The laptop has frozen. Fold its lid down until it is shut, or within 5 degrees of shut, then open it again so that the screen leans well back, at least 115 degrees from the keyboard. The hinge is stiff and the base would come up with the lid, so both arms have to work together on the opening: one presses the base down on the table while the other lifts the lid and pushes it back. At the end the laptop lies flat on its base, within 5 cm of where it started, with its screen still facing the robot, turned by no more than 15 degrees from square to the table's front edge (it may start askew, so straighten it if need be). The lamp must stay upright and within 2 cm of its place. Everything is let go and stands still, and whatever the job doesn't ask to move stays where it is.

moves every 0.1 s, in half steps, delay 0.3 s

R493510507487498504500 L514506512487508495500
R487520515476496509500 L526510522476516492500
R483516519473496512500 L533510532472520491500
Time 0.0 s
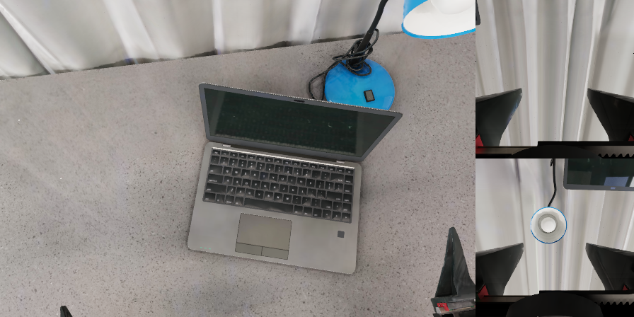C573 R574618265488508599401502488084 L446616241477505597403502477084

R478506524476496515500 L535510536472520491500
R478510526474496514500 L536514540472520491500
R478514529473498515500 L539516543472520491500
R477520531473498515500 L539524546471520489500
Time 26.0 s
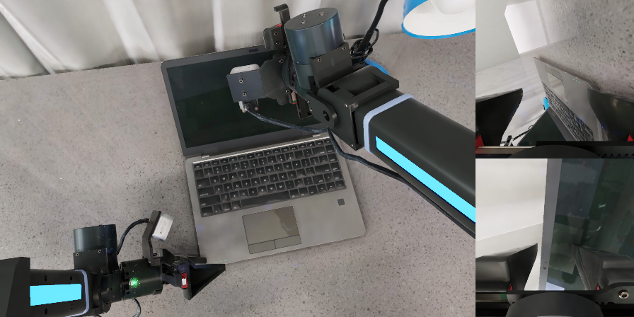C573 R517647340474568569524574437046 L492679257590540517457588519082

R502498523508502500500 L482540495495498524500
R502500523508502500500 L482540495495498524500
R504496518507502499500 L482542495495498524500
R504494516506502500500 L482542495495498524500
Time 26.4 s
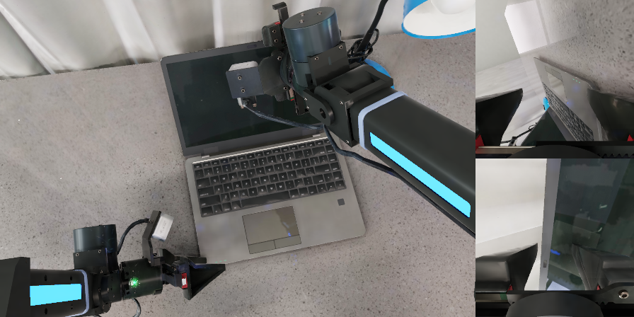C573 R517649343474566570523575438046 L492679257590540517457588519082

R504492513 L482540495495498524500
R504494510 L482540495495498524500
R505494509 L482542495495498524500
R505494509 L482542495495498524500
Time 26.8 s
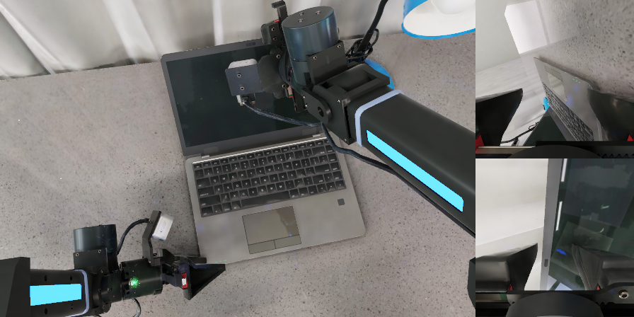C573 R516650344473565571523576439046 L492679257590540517457588519082

R504494507 L482540495495498524500
R504496504 L482540495495498524500
R503498503 L482542495495498524500
L482542495495498524500
L482540495495498524500
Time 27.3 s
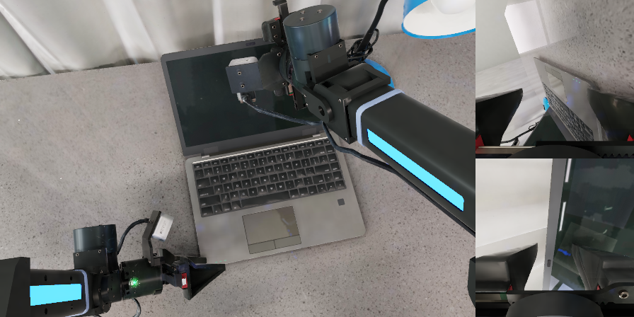C573 R517649345473564572522577440046 L492679257590540517457588519082

L482540495495498524500
L482542495495498524500
R506490472499500499506 L489528497495498524500
R513476447499500499506 L494516497495498524500
R510464435 L499506499495498521500
R510462432501498501515 L492490497495496513500
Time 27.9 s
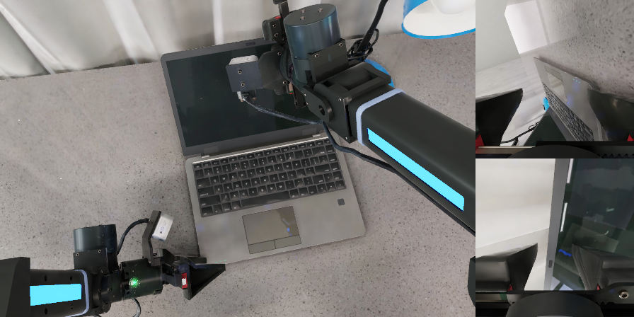C573 R517649345474564573522577440047 L492679257590541517456588519082

R512472425500498503515 L486478494496496507500
R514476428499498501509 L486468491
R516476430500498503520 L478466488
R516478430500498503519 L471466484
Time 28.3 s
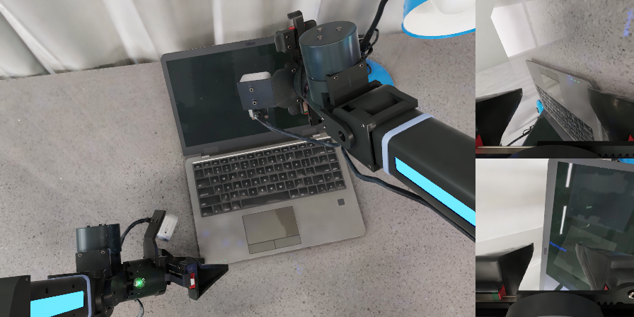C573 R521643336476564573523577441057 L492679257585549517448583519083

R516480435497498503511 L469470482
R508486454 L481478485
R502494473 L482476487
R498504483 L480474488
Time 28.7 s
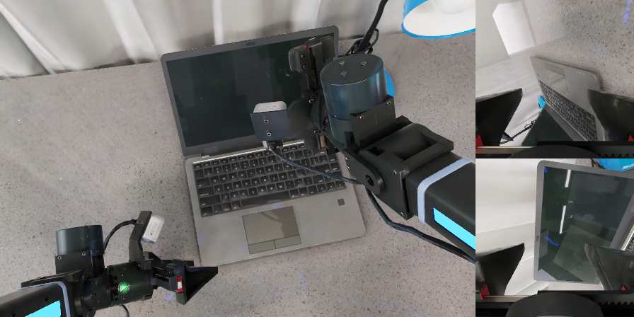C573 R526638322476563574524577441082 L488672255585551517447583517083

R497504489 L480474488
R496502490 L486478488
R496502490 L489482491
R496502490 L489484494
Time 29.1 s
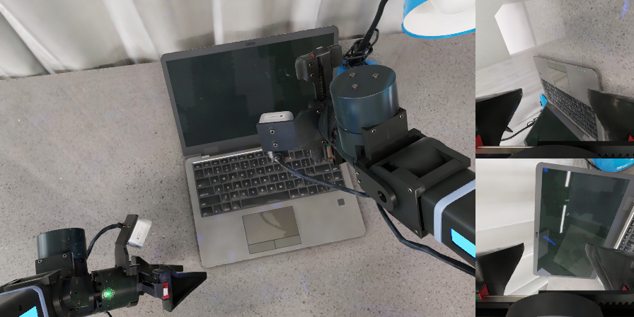C573 R527637319476563574523577441083 L484667253584551517447583517083

R496502490 L489486494
R497500494 L490486493
R497500497 L490486493
L492488494
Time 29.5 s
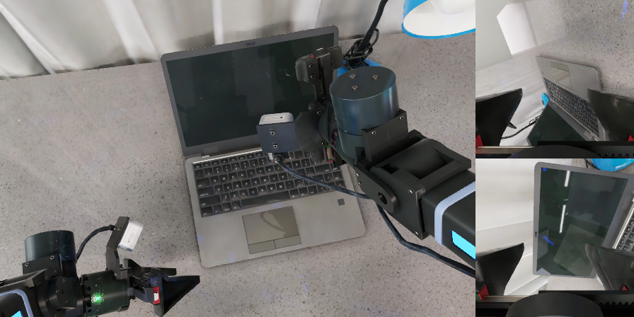C573 R527637318476564573523577441083 L482665252585551517447583517083

L494494497
L496496498
L497498500
hold
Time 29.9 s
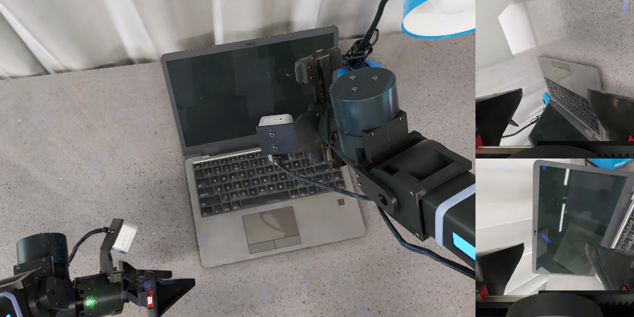C573 R527637318475564573523577440083 L481663251585550517447583517083

hold
hold
hold
hold
hold
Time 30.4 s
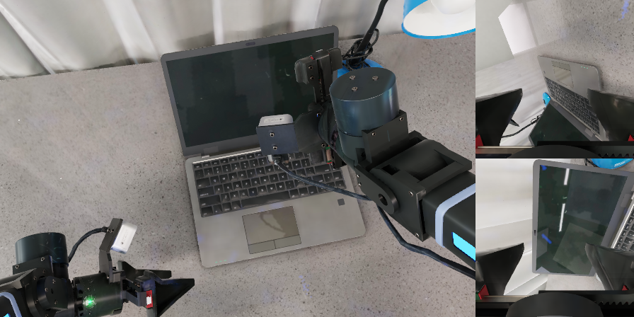C573 R527637318475564573523577440083 L481663251585550517447583517083

hold
hold
hold
hold
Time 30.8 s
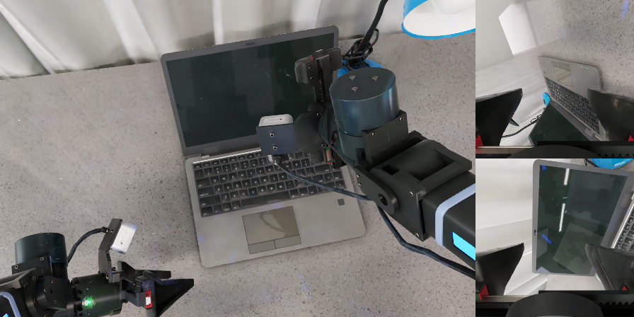C573 R527637318475564573523577440083 L480662251585550517447583517083

hold
hold
hold
hold
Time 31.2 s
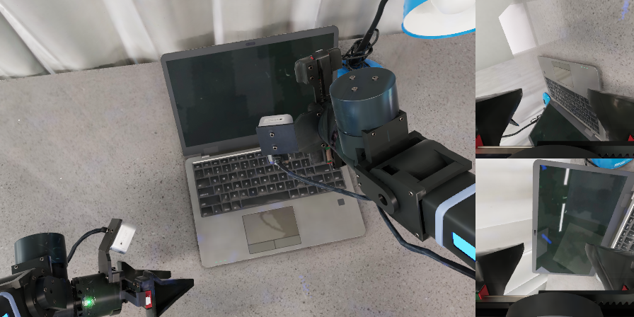C573 R527637318475564573523577440083 L480662251585550517447583517083

done
